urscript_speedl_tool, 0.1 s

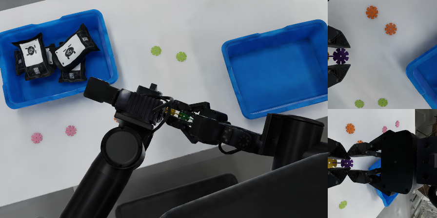R 10 873 195, -73 55 41, 32 -26 91, 15. L -31 901 216, 9 97 24, 34 -26 91, 31. Camera 1008, 0 97 22, 100 0 0

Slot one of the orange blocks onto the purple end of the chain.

speedl(in_tool([0.000, -0.003, 0.053, 0.00, 0.00, 0.00]), a=5) # right
rq_move(216) # right
speedl(in_tool([0.000, 0.000, 0.000, 0.00, 0.00, 0.00]), a=5) # left
rq_move(216) # left
